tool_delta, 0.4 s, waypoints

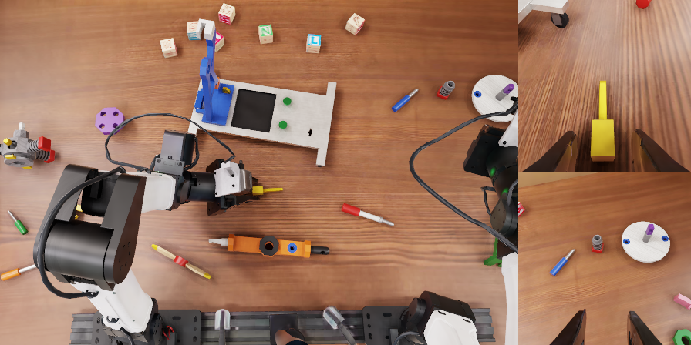R 372 652 268, 22 62 76, 96 0 -28, 27. L -21 866 231, 87 49 6, 6 1 -100, 36. Camera 886, -1 95 30, 100 1 0

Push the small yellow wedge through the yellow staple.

R500500500500500500499 L495498501501498498501
